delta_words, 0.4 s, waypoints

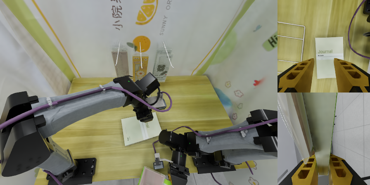R 151 539 -73, -29 12 -95, 7 99 11, 17. L 59 499 219, 37 93 5, 20 -3 -98, 43. Camera 620, 3 83 56, 100 -3 0

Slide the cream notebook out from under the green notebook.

R right 6 up 7 near 16 ccw 4 tipleft 1 close 17 L right 52 down 39 away 4 ccw 2 tipleft 7 close 1
